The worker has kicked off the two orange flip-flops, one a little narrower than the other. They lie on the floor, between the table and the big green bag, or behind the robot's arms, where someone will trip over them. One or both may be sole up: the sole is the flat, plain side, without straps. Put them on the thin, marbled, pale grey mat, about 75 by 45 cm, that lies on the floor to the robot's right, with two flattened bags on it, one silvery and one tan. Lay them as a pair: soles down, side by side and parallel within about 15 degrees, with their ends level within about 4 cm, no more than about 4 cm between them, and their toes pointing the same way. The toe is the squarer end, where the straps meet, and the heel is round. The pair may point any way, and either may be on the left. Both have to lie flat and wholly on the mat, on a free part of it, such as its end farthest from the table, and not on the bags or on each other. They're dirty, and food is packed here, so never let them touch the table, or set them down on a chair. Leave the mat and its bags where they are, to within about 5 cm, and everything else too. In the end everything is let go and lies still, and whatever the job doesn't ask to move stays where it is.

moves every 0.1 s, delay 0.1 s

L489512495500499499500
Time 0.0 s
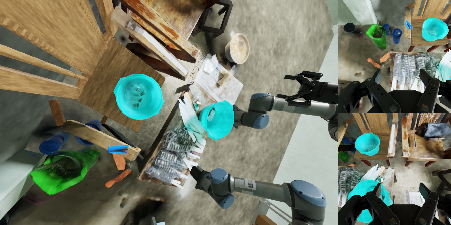C615 R662574257457587523548500588088 L575576102457587525550500586087

L479523489500498499500
L468538483500497498500
L465543480500496497500
L461553477500495496500
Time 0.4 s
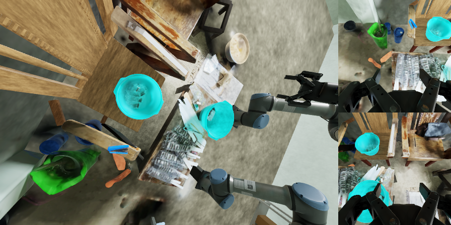C615 R662574257457587523548500588088 L566587097458587524548499588087

L460559475501494496500
L462565474501494496500
L464566474501494496500
L467568474500494495500
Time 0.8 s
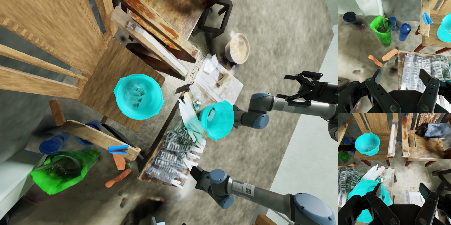C615 R662574257457587523548500588088 L552609088460589522541496591087

L469569474500493495500
L472570474501493495500
L474571475501493495500
L475572475501492494500
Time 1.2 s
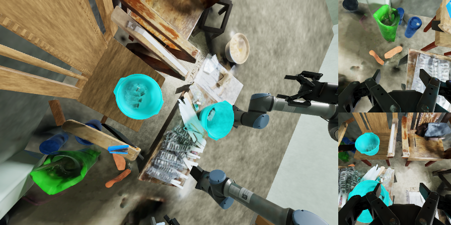C615 R662574257457587523548500588088 L540637078465592519532493594087

L476572476500492494500
L475572475501491494500
L475572476501492494500
L473572476501491494500
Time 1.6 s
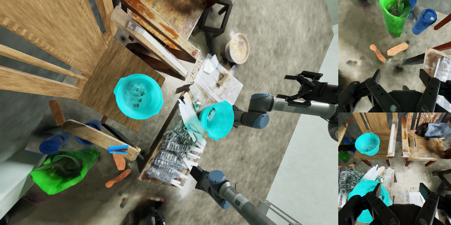C615 R662574257457587523548500588088 L532660070469594517522490597087

L472571477500491494500
L470570478500491494500
L468570479500491494500
L467570481500491494500
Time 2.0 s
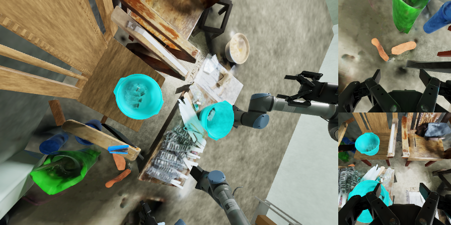C615 R662574257457587523548500588088 L522686062475596514511488599087

L467570482499491494500
L467570484499491494500
L466570485499491494500
L466571487499491494500
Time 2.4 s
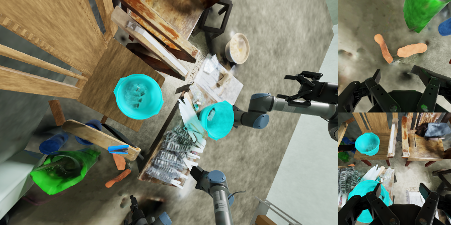C615 R662574257457587523548500588088 L510711056481598511498489599087

L467572488499491494500
L469573489499490494500
L470573488498488493500
L470573487497486492500
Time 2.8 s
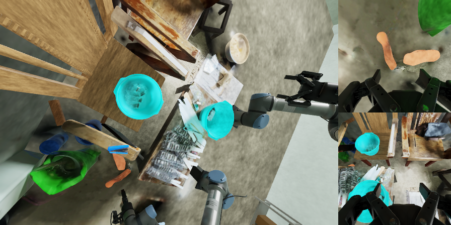C615 R662574257457587523548500588088 L498737051487599507485491598087

L470573486497484491500
L473570486497485491500
L476567487496486492500
L485559491497491495500
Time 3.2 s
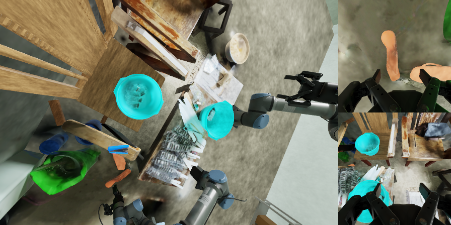C615 R662574257457587523548500588088 L488762046497600502466497594087

L492553495498494497500
L499540498
L500532499
L502517500
